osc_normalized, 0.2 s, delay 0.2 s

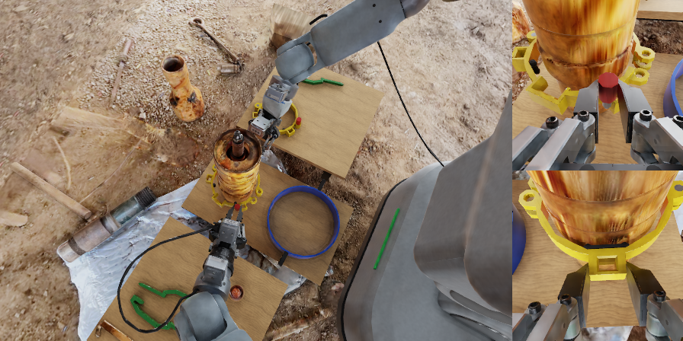R 438 -59 137, 6 68 -73, 100 0 8, 30. L 393 93 161, 27 -85 -46, -96 -26 -7, 15. Camera 255 238 917, 18 -32 -93, -87 -49 0

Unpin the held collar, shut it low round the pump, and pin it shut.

[0.000, 0.000, 0.000, 0.000, 0.000, 0.000, 1.00, -0.020, -0.043, -0.001, 0.003, -0.001, -0.007, 1.00]
